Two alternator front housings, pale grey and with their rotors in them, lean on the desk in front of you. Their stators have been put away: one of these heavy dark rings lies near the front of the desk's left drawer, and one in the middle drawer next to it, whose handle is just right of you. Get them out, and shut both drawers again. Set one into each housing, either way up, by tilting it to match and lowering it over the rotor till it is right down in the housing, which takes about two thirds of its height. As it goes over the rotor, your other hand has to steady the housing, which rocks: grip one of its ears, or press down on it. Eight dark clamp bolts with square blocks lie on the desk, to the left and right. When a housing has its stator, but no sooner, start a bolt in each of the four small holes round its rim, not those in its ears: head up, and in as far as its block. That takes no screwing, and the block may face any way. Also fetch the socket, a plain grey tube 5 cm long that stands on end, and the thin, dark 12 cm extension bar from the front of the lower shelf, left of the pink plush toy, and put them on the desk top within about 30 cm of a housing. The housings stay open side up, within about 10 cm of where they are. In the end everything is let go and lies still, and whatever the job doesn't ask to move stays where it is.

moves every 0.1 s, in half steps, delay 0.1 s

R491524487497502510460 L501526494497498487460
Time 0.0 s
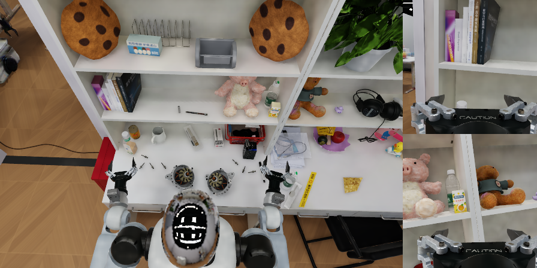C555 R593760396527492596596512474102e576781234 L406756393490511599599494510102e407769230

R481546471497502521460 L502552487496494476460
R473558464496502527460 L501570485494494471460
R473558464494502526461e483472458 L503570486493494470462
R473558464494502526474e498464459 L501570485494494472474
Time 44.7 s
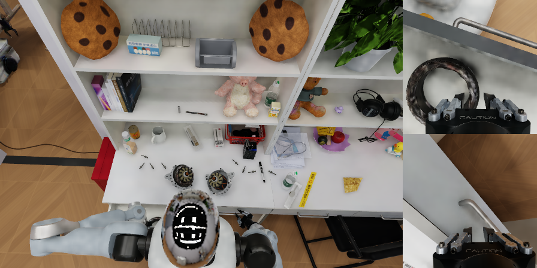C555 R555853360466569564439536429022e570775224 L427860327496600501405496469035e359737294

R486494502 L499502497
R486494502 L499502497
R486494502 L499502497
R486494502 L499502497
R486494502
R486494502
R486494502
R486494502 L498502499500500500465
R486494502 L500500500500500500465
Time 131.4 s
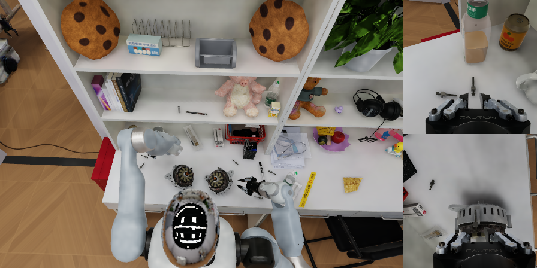C555 R550800382452575545467532411025e599782263 L420820435448580530544494590020e439686371

R486506506504500506500 L490518515501502507500
R495508506 L494516508
R499512506 L496518505e484526505
R498514504 L496520503e481526506
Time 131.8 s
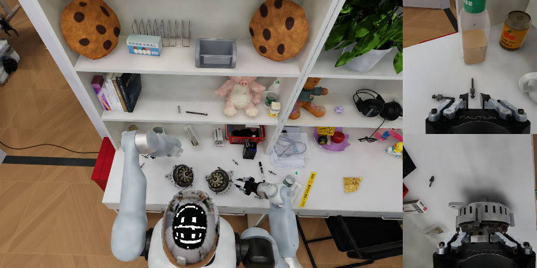C555 R548802384449573547466533412025e593786262 L418824437445578531545496589020e440693373

R498510504 L497520501
R498510504e484510505 L499516502
R498510504e484512505 L496516503
R497508505 L496516503
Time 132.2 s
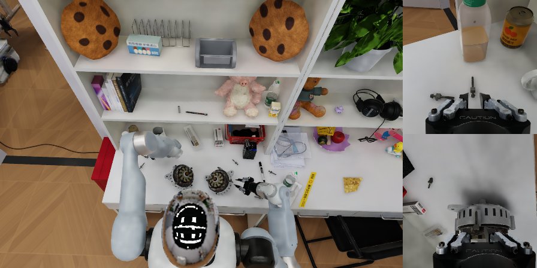C555 R548804385449573547466533412025e592787263 L417828437445578531545496589020e438696374

R500506504 L496512503
R499504502 L499506502
hold
hold
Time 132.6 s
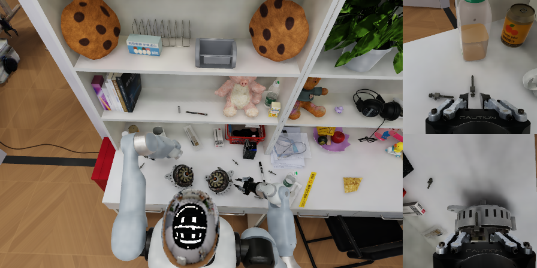C555 R547805385449573547466533412025e591788263 L417830437445578531545496589020e438698374

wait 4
R496502503 L497506501500500500506
R491504505 L492510503500500500506
R491502505 L493508501
R491502505 L492506503
R490504506 L491510505
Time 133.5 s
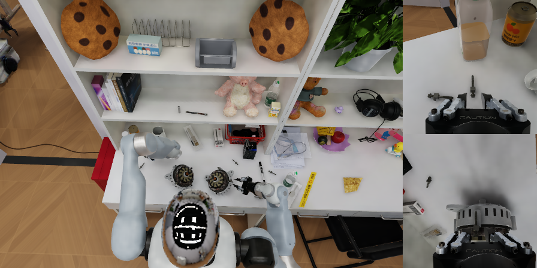C555 R546806386449573547466533412025e590788264 L416831438445578531545496589026e437699374

R490504506 L490508502
R493502505 L490508502
R493504505 L489508504
R495504506 L490508502
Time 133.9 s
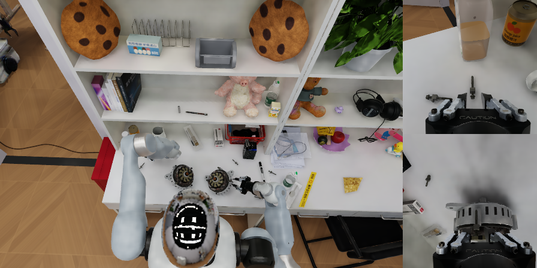C555 R544807387449573547466533412025e590789265 L414833438445578531545496589026e437701375

R496504505 L489508504
R497504505 L491510505
R496504505 L490508502
R496504505 L492508503
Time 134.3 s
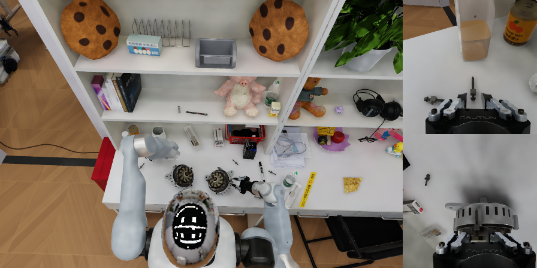C555 R543808388449573547466533412025e589789265 L413835439445578531545496589026e436703375

R496506505 L489508504
R498504504 L492506503
L493506501
L495508502
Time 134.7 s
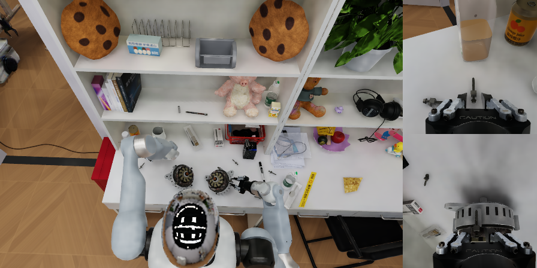C555 R543808388449573547466533412025e589789266 L412836439445578531545496589026e436704375

L495508502
L495506502
L495506502
L496508500
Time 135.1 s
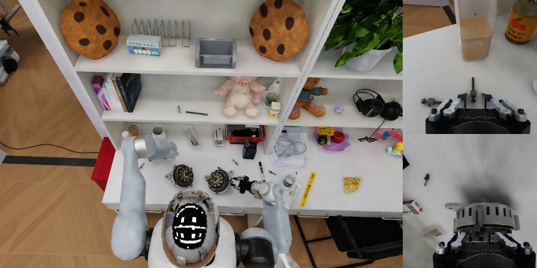C555 R543808388449573547466533412025e589789266 L411838440445578531545496589026e436706375

L496510498
L498514495
L500500500
L500500500500500500500
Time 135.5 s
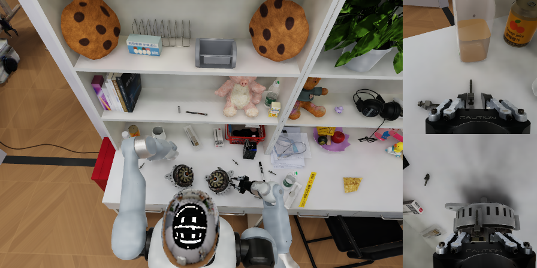C555 R543808388449573547466533412025e589789266 L410838441445577532545495589026e436707375

hold
hold
hold
hold
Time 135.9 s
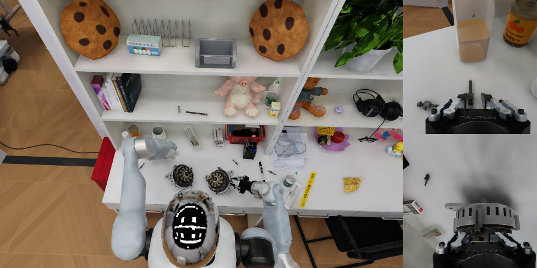C555 R543808388449573547466533412025e589789266 L410838441445577532545495589026e436707375

R500500500500500500475 L502502496500500500474
R500500500500500500475 L501502498500500500474
R500500500500500500485 L501500498500500500485
R500500500500500500490 L500500500500500500491
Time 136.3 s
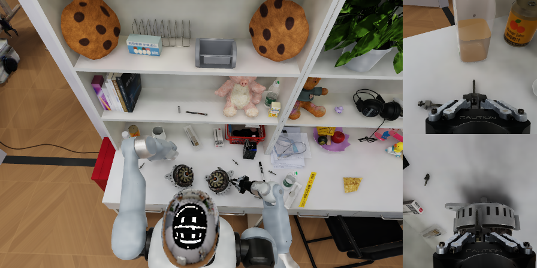C555 R543808388449573547466533412010e589789266 L410838441445577532544495589010e436706375

R500500500500500500490 L500500500500500500491
R500500500500500500490 L500500500500500500491
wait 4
R498496499 L502470501
R496494498 L503440499
R496494498 L500450504
R496494500 L513462491495498491491
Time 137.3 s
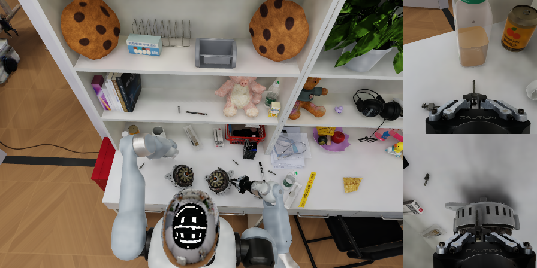C555 R542808388449573547465533412010e589789266 L411831441445577532545495589010e435700374

R496492500 L532460476488498483491
R496490500 L549450482490498480491
R496490498 L557462475489498477491
R495490497 L558470468486498475491
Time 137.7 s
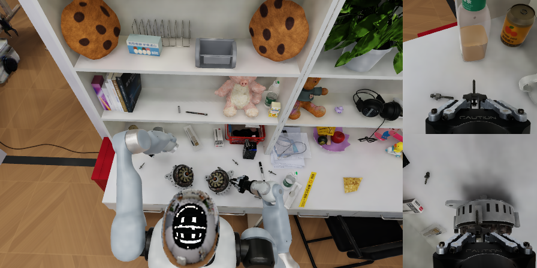C555 R542807388449573547465532412010e589789267 L418824437455585525543496590010e432691372

R495490497 L556468472487498476491
R496490500 L557468475487498476491e453478482
R496490500 L559468471487498476491e451486482
R496490498 L561468476487496476491
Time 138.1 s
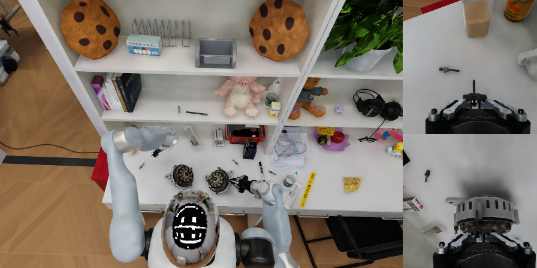C555 R541805388449573547465532412010e589789267 L430819430470594515541499591010e425685368

R495490497 L562468474487498476491
R495490497 L558466477487498476491
R494490499 L555466474487498476491
R496490500 L558466477487498476491
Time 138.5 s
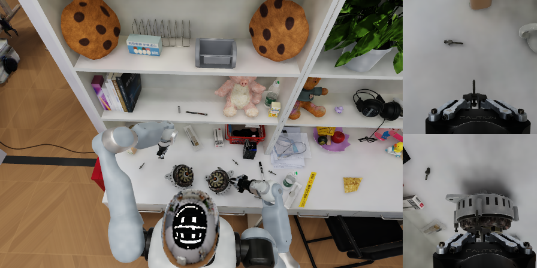C555 R540804388449573547465532412010e590789267 L442814424487599504540501592010e418682365

R496490498 L557466475487496476491
R496490498 L555466478489496477491
R496490498 L555466478489498477491
R494490499 L556468476487498476491e470510492
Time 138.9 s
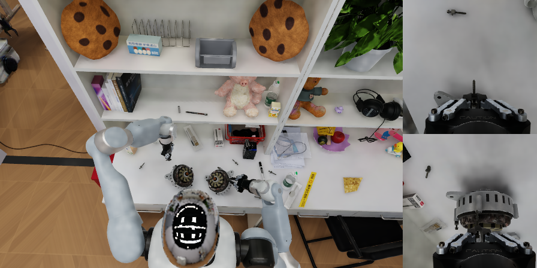C555 R539802387449573547465532412010e590789268 L454809417504600494539504592010e414681363

R494490499 L551470478489498477491e472512493
R495492497 L532480489494498486491
R494494499 L527484491495498488491
R494496499 L528484489493498488491
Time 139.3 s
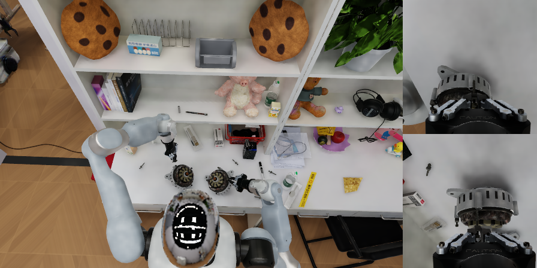C555 R539801387449572547465532412010e590789269 L463804413518598487538506592010e410683362

R492496498 L522484491494498490491
R494496499 L519486494495498491491
R494496499 L516490495497498492491
R496496500 L506494501
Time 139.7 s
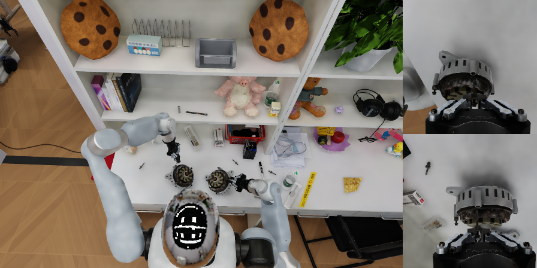C555 R538800387449573547466533412010e590789269 L468802410525595483538507592010e409684362

R494496499501500503490 L502502501
R494498499 L500510500497500496491
R493498501 L498514499498500495491
R493498501 L496514500498498495491
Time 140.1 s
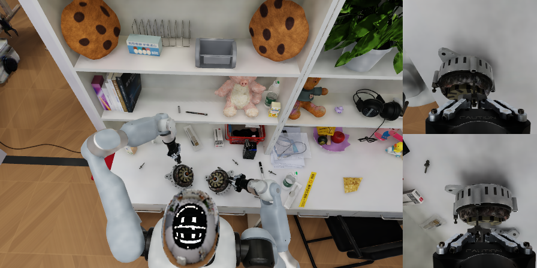C555 R537800387449572547465532412010e590790269 L469803409527594481538507592010e408685362

R491498500 L497510501
R494498499 L498506504
R497496501 L499500506
L499498506
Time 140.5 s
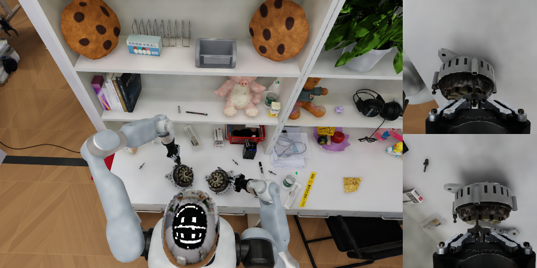C555 R536800387449572547465532412010e589790269 L468805409529594480538508592010e407687363

L498498504
L498498504
L498498504
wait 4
R502506501 L497504501
R506510501 L495510502
R506514501 L493512501
R508514502 L494512499
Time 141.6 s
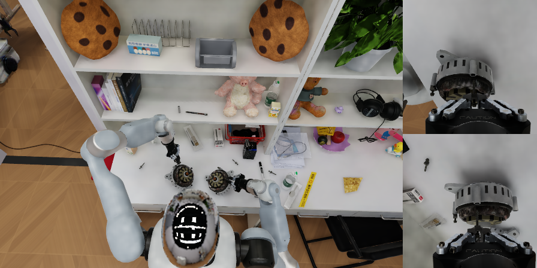C555 R536801387449572547466533412010e589790269 L468806410529594481538507592010e407687363

R508512502 L494512499
R510512503 L492512498
R508510502 L492512498
R508508502 L493512501
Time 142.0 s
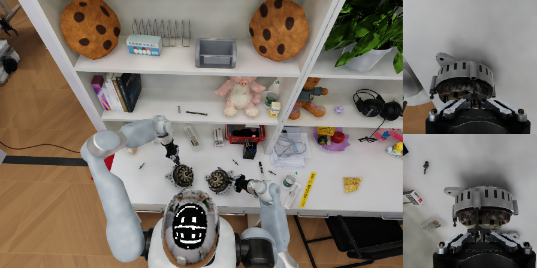C555 R537803388449572547466533412010e589790268 L467807410529594481538507592010e406688363

R508508502 L494512499
R510512503 L491512500
R510514503 L491514500
R508510502 L493512501
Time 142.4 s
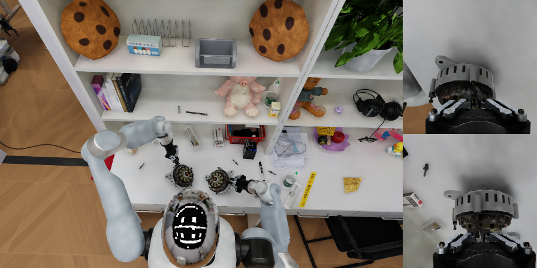C555 R538804388449572547466533412010e589790268 L466809410529594481538507592010e406689363

R508510502 L490514502
R511512501 L490512502498500499491
R509512500 L493512501
R508512502 L490512502
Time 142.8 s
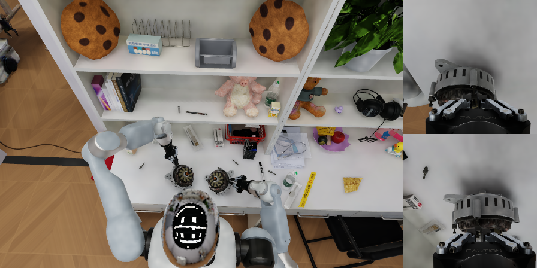C555 R539806388449572547466533412010e588790267 L465811410530593480538507592010e406691364

R510512503 L491512500
R508510502 L493512501501500498491
R506506501e490504497 L496506500
R504502500e490504497 L496504500
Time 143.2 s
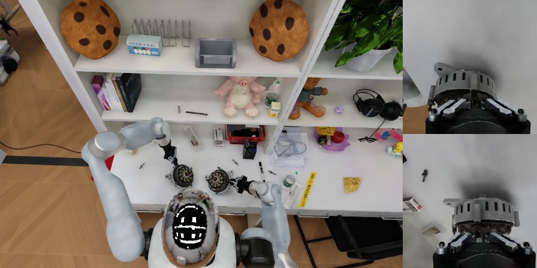C555 R540808388449572547466533412010e588790266 L464813411531593480538507592010e406692364

R504502502
R504502502
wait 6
R500500500500500500514 L500500500500500500514
R500500500500500500509 L500500500500500500510
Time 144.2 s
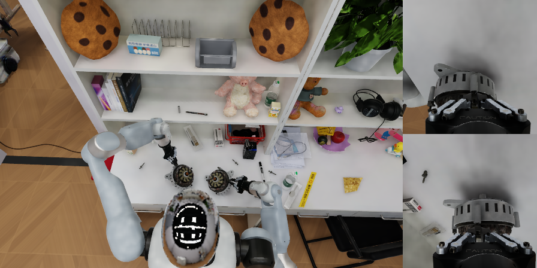C555 R540808389449572547465532412011e587790266 L464813411531593481538507592011e405692364

R500500500500500500507 L500500500500500500507
hold
hold
hold
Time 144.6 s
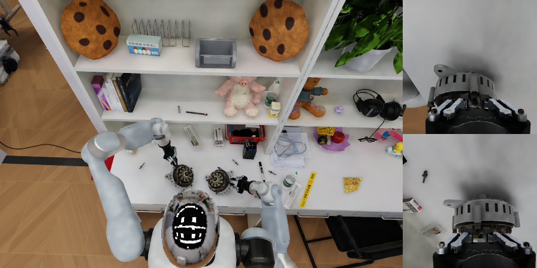C555 R540808389449572547465533412019e587790266 L463813411531593481538507592019e405691363

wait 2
R502474492504498500500 L504472500
R503448481508494497500 L508442502500498500500
R514462489518486491500 L483460503512490493500
R524488501527478486500 L454496502522482486500
R531510504527478486500 L434520485519478485500
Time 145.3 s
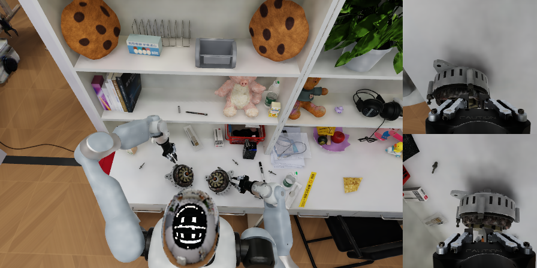C555 R542801387448569550474543413019e589789264 L461807413535593489533499594019e399688358

R533516505527478486500 L443522485519480485500
R534516503526478488500 L444522488520482486500
R534516503526480488500e498494481 L444522488520482486500
R535516506525480486500e495498487 L443522490519480485500
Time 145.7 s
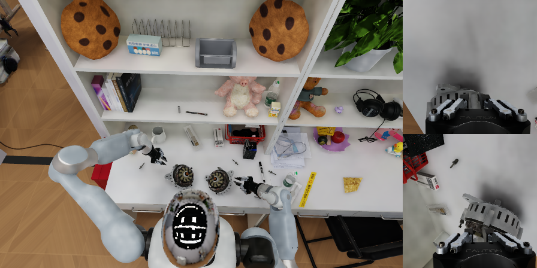C555 R547803387445563555494562422019e591786258 L448811412544589510517480597019e380691343

R532514507526478488500 L443522490519480485500e427548413
R532514507526478488500 L442522491521480484500e435552410
R535518506525480486500 L446522491521480484500
R533516505527478486500 L471516490488452479500
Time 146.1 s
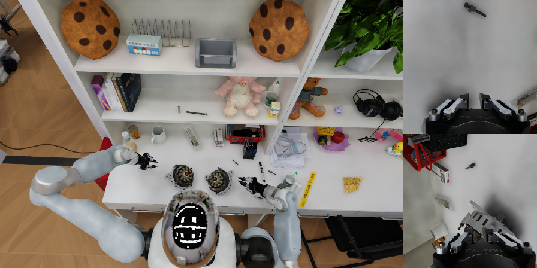C555 R553805388441557557513577437019e593783257 L435816412551580531500464593019e367699327

R534514503527478486500e625394486 L495506491455424469500
R534520499525478486500e680328497 L507496499450420466500
R530532488524474483500e660320523 L503498499451420467500e490528484
R529536485524472483500e612354539 L498500499449418468500e489532481
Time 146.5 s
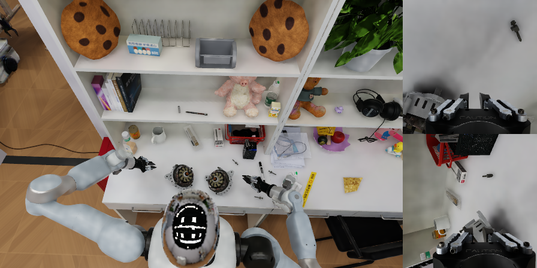C555 R559805390437549561528587459019e612766256 L433818409549579536445497584019e363704321

R532534485522472482500e571398546 L502496501449418468500
R533530487521476484500 L503496504451420469500
R531524491524478487500 L499500502451420469500
R529518494526478488500e517476528 L497500501449418468500
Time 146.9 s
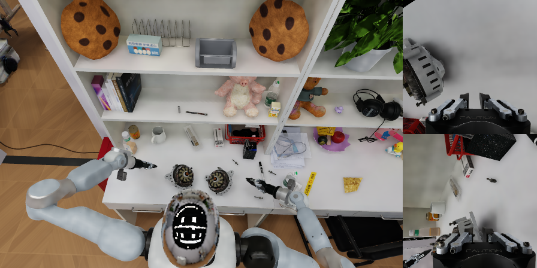C555 R565810387431545557544588484019e626748263 L435817407547581534412538529019e362708319

R531518495525478486500e519474534 L497500501449418468500
R533518492525478486500 L497500501449418468500
R532518489527478486500 L497502501449418468500
R534516490527478486500e511486532 L497500501449418468500e495518488
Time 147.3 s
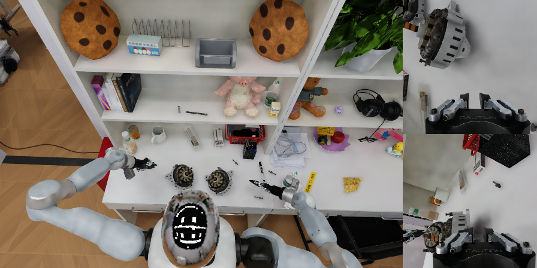C555 R571814385426540554553584510019e628745268 L437816408547583531429556457019e362710318

R531516491526478488500e510486534 L497500501449418468500e494522486
R534520485525478486500 L499498502451418469500
R532518485527478486500 L499498502449418468500
R532514485527478486500 L501500498449418468500
